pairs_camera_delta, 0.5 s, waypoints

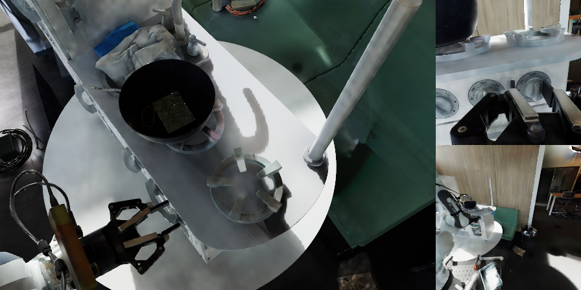R -91 133 618, 85 -40 34, 50 82 -28, 44. Camera 805, -1 -45 -89

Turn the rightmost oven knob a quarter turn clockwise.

position x=+3 y=+16 z=+5 rotation rx=-2.3 ry=-0.8 rz=+1.4 grip=+1
